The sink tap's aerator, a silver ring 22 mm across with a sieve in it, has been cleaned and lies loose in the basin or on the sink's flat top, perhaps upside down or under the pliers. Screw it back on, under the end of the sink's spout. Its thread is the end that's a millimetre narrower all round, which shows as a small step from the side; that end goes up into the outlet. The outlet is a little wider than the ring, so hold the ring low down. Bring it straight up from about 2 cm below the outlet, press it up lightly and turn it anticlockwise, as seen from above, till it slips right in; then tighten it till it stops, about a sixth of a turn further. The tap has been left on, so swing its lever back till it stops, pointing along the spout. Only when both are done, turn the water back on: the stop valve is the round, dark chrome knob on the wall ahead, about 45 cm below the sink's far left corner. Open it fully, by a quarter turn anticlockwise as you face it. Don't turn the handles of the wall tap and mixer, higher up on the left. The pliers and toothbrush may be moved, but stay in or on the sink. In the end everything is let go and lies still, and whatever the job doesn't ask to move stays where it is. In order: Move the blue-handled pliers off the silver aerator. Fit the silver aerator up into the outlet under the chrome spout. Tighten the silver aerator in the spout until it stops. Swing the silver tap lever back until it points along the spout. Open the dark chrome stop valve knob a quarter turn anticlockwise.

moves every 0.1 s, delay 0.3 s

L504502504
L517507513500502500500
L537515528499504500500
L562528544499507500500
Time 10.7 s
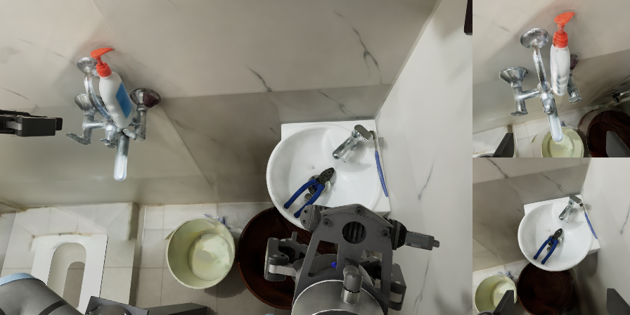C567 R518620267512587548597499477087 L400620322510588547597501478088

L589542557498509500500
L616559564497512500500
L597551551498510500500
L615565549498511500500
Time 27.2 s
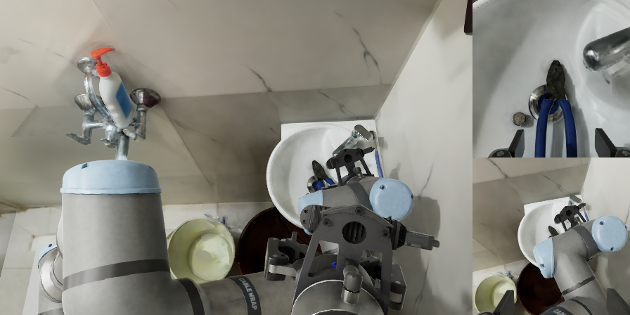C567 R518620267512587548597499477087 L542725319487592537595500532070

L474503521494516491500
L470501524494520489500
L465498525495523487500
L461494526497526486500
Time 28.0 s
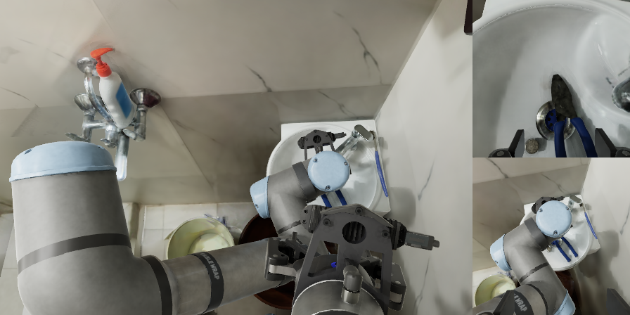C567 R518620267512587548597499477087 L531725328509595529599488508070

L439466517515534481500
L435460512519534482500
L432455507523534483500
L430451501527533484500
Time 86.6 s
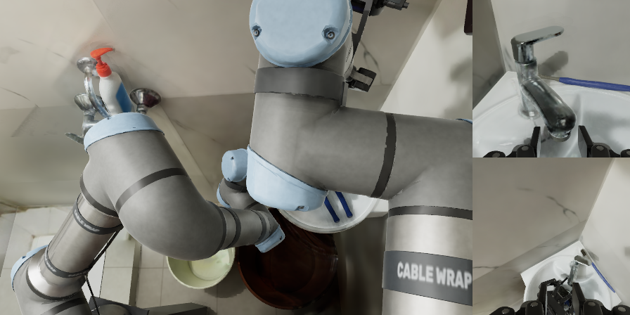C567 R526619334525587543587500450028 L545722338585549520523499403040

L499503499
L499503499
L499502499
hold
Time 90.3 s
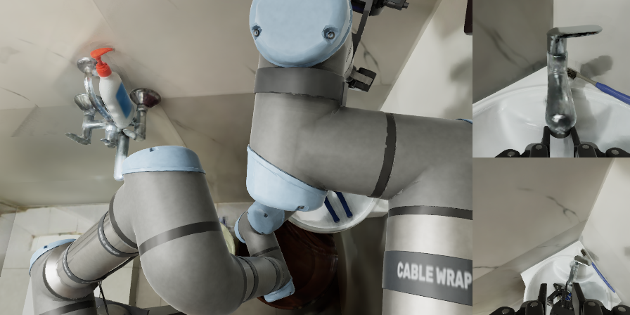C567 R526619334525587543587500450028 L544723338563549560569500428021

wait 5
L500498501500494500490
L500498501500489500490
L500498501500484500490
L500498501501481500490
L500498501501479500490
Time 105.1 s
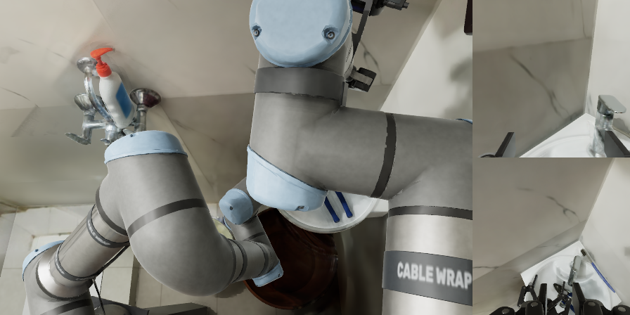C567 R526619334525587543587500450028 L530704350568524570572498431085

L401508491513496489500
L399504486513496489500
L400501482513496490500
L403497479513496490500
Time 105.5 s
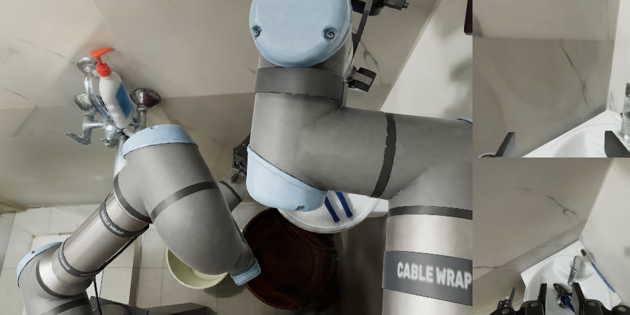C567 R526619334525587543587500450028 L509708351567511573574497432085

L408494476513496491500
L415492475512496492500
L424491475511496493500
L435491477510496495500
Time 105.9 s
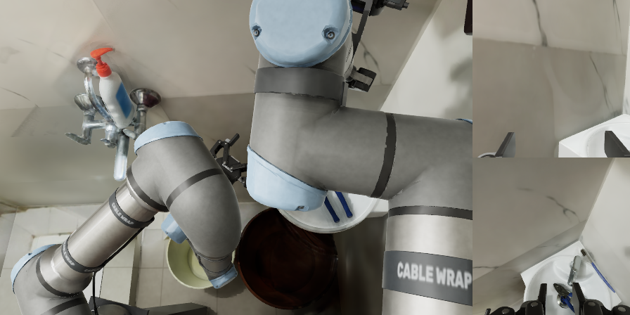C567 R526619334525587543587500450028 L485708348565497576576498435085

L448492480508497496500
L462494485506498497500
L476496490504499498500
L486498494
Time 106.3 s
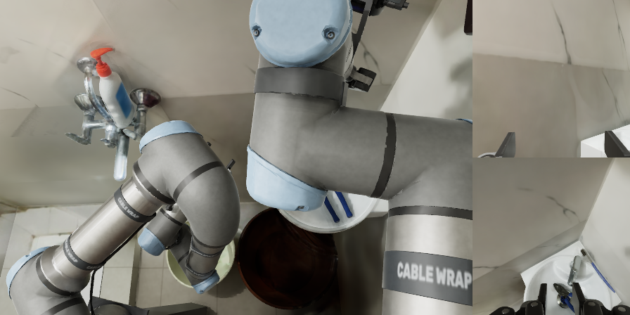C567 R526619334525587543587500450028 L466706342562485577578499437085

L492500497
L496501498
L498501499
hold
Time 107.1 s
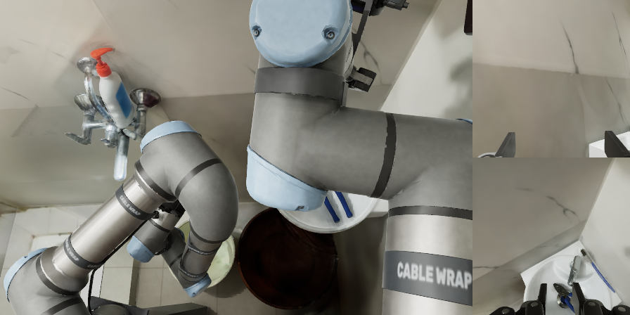C567 R526619334525587543587500450028 L458705339561480577579500438085

L540571522488498502500
L554600528484497503500
L566627530481496505500
L554605523484496504500
L560621521483495505500
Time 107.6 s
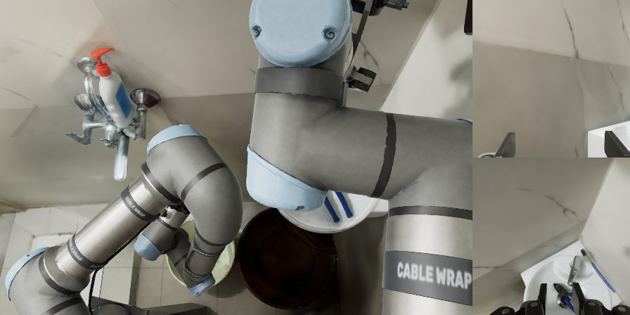C567 R526619334525587543587500450028 L463714342560486579579498439085

L563634517482494506500
L551609512486495505500
L555626508485494507500
L556636502485493509500
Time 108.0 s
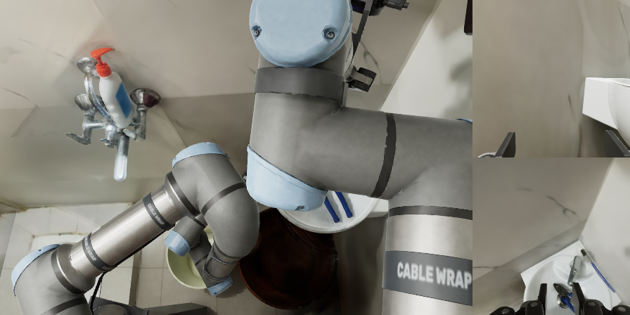C567 R526619334525587543587500450028 L477742348558500582581492442085

L545610500488494507500
L546621495488493509500
L543625490489492509500
L534598490492493508500
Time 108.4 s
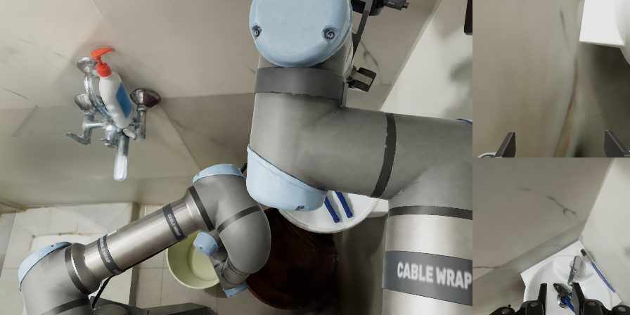C567 R526619334525587543587500450028 L490772351553514583585490448085

L532603486493492508500
L528600483494492509500
L526599480495492509500
L522591479497493509500
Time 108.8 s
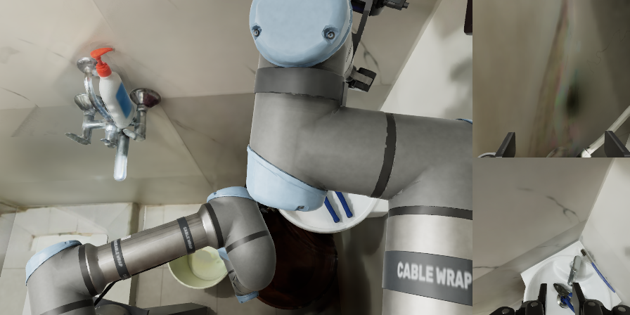C567 R526619334525587543587500450028 L500800349547525585588492454085

L517576481498494508500
L512555485499495506500
L508535490499497504500
L505519494
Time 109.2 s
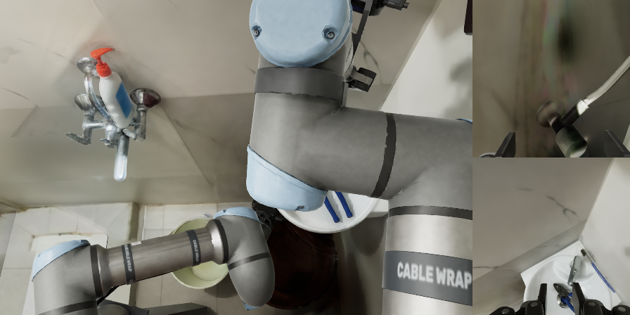C567 R526619334525587543587500450028 L506824345539532586591497459085

L504509497
L503504499
L502501499
L502500500
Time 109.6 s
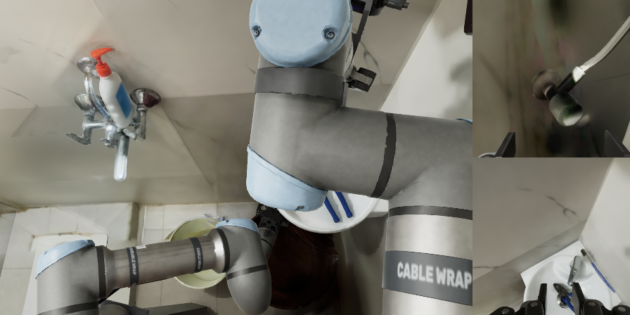C567 R526619334525587543587500450028 L508835342535534587593500462085

hold
hold
hold
hold
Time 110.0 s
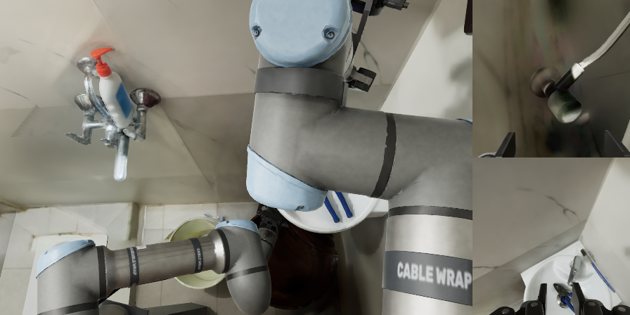C567 R526619334525587543587500450028 L509835342535535587593500462085

hold
L505500504502495505494
L509501507503489509494
L513501510505484514488
L516500512506481517489
L517500513506480518488
L517499513506480518488
L514499511505484515494
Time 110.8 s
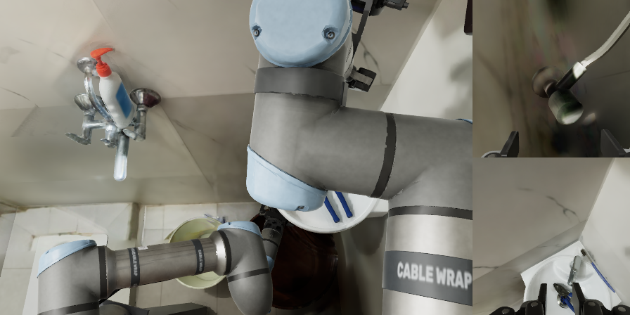C567 R526619334525587543587500450028 L510836343526535590595507470079

L514498510505485514488
L513498509505486513494
L512498509504486512495
L510498507503489509495
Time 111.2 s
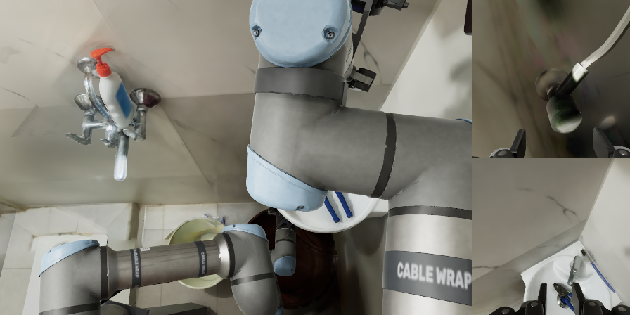C567 R526619334525587543587500450028 L513837346506533594596522486067

L507499507503493511500
L504500508502496512500
L502501509501498513500
L501501509500499513500
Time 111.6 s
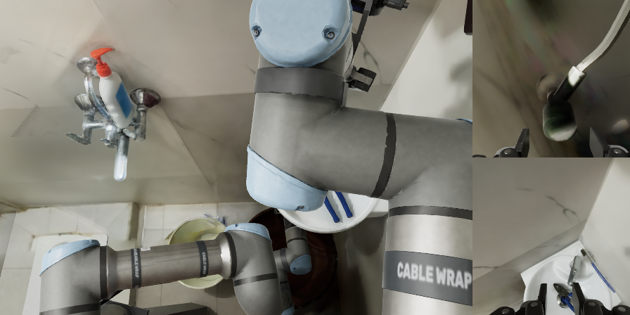C567 R526619334525587543587500450028 L516837348492530595595532497061

L500501510500500513500
L499501509500500513500
L499501508500500512500
L498502507500500511500
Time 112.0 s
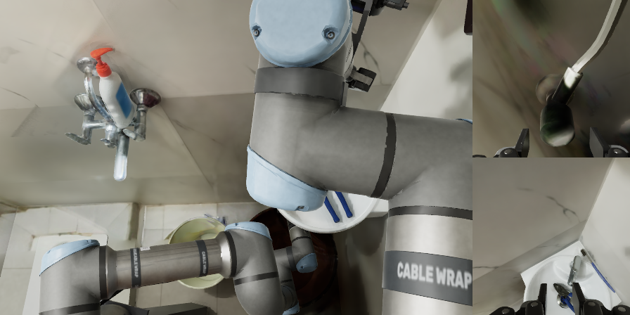C567 R526619334525587543587500450028 L517837350487528595591542500061

L497503507500500510500
L497503506500500509500
L498502505500500508500
L498502505500500507500
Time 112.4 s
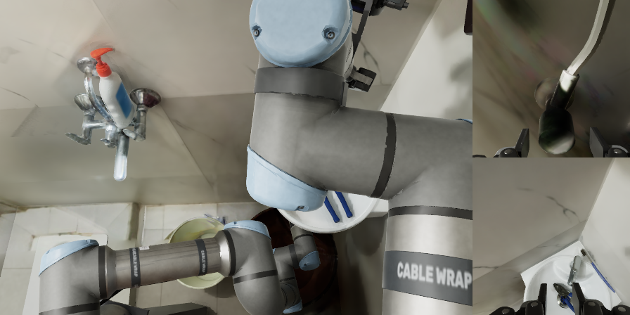C567 R526619334525587543587500450028 L517837352484527595586551500061

L498502504500500507500
L498502504500500506500
L497502504500500506500
L497502504500500506500
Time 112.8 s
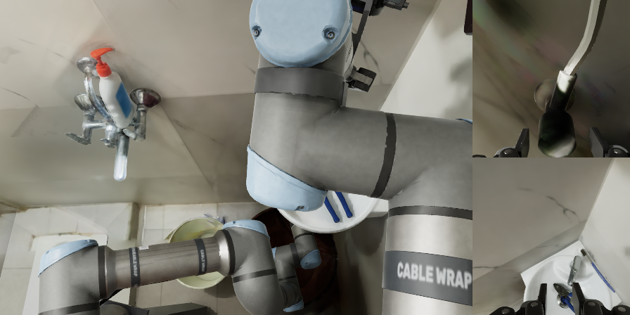C567 R526619334525587543587500450028 L517837353483526595583556500061

L497502505500500507500
L497502505500500507500
L498503505500500507500
L498503504500500507500
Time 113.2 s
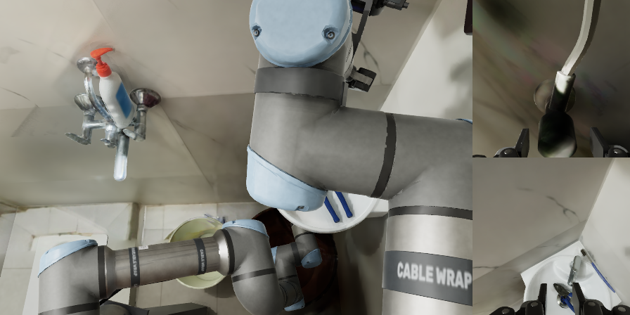C567 R526619334525587543587500450028 L517838354482525595580560500061

L498503504500500506500
L498502503500500505500
L498502502500500503500
L498501501
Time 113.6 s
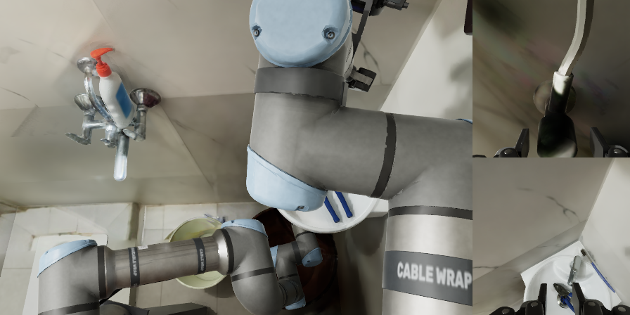C567 R526619334525587543587500450028 L516838355480523595577564500061

L498501501
L498501501
hold
hold
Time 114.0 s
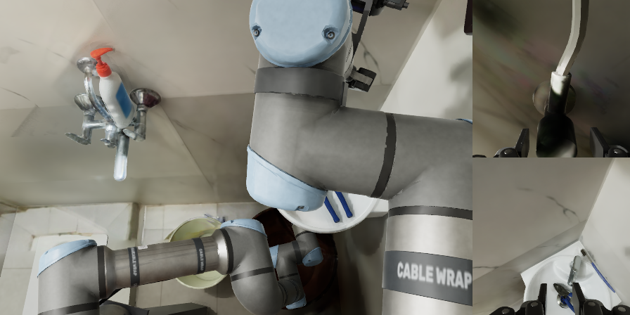C567 R526619334525587543587500450028 L516838355480523595575567500061

hold
hold
L500499498500500501489
L499498497500500502489
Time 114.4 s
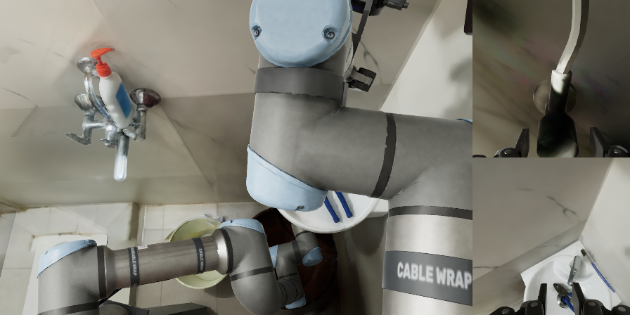C567 R526619334525587543587500450028 L516838356480523595574567500061

L499498497500500502481
L501497498500500501481
L502496499500500500487
L502497499500500500488
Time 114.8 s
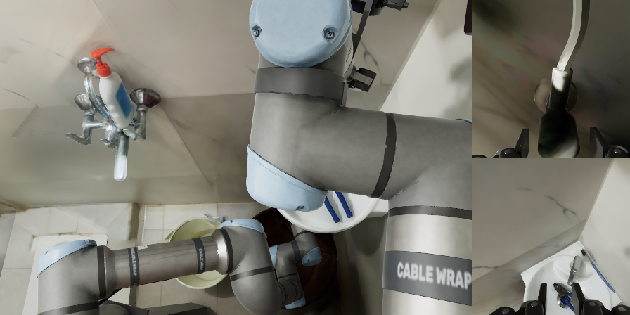C567 R526619334525587543587500450028 L515839355479523595574568500056

L502497500500500499494
L502498500500500499494
hold
hold
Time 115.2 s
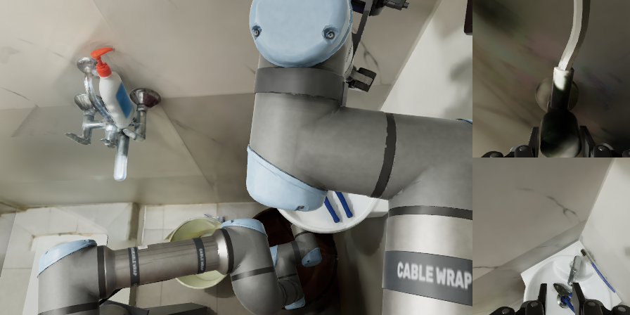C567 R526619334525587543587500450028 L515838355479522595573568500041

L501499500500500499463
L501499500500500499463
L501499500500500491463
L501500500500500483490
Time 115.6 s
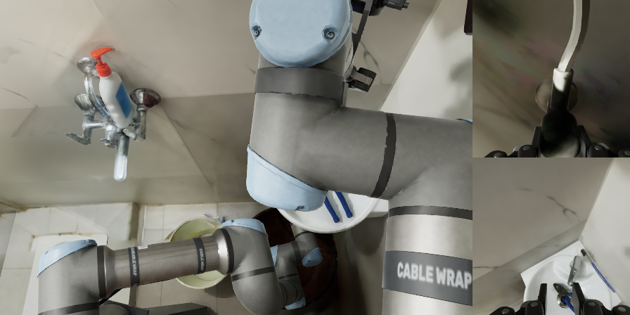C567 R526619334525587543587500450028 L515838355479523595573568500038

L501500500500500475490
L501500500501500470490
L501500500501500467490
L501499500501500466490
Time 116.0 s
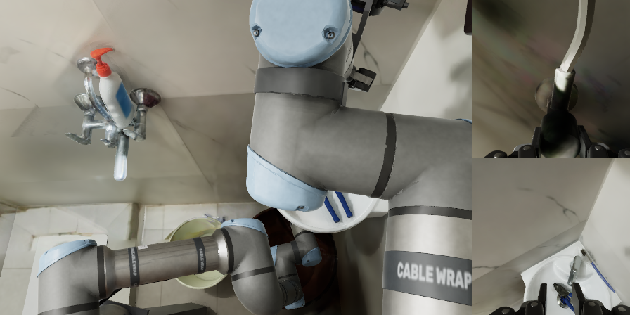C567 R526619334525587543587500450028 L515838355480525595577563500037

L501499500501500465490
L501499501500500465490
L501499501500500465490
L501499501500500465490
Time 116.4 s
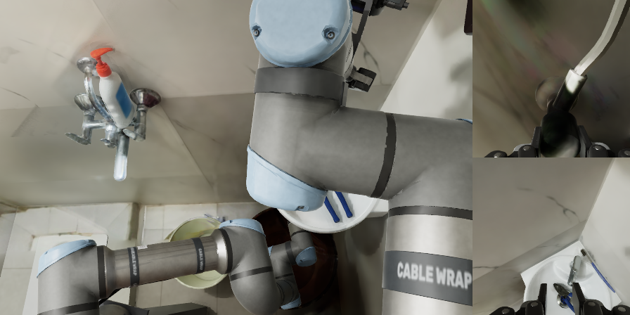C567 R526619334525587543587500450028 L516838355487529595591541500038

L501499500501500465490
L501499500501500465490
L501499500501500465490
L501499500500500465490
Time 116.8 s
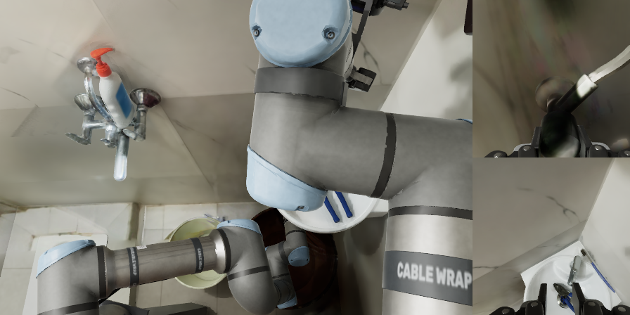C567 R526619334525587543587500450028 L516838355496531595599514500037

L501499500500500465490
L501499500500500465490
L501499500500500465490
L501499500500500465490
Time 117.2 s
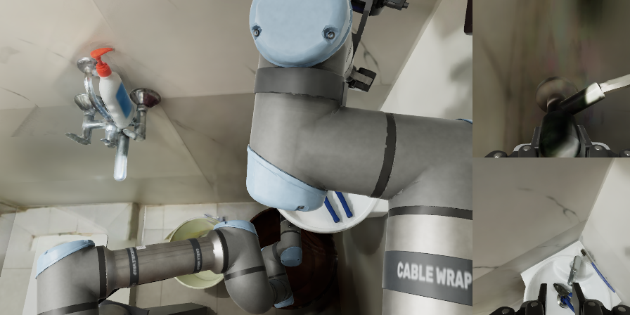C567 R526619334525587543587500450028 L516838355505531595599485500037

L500499500500500465490
L500499500500500465490
L500499500501500465490
L500499500501500465490
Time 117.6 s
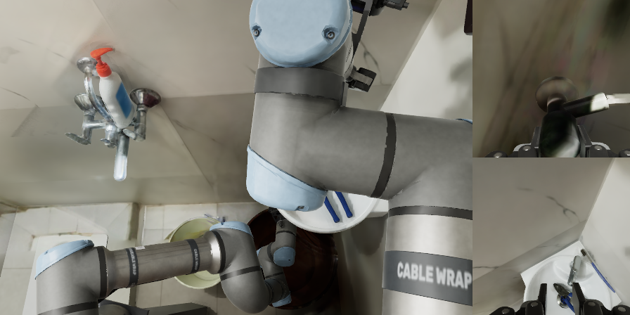C567 R526619334525587543587500450028 L516838355513529595591458500037

L500498500501500465490
L500499500500500465490
L500499500500500473490
L500499500500500481490
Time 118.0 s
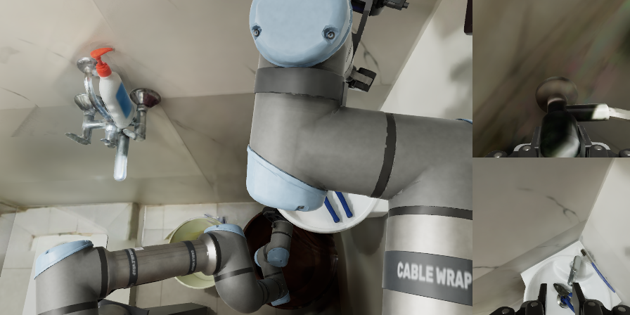C567 R526619334525587543587500450028 L517838355520523595575434500037

L500500500500500500490
hold
hold
hold
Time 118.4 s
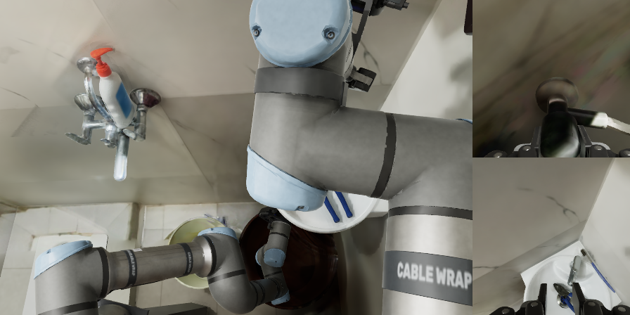C567 R526619334525587543587500450028 L517838355524519595561421500037

hold
hold
hold
hold
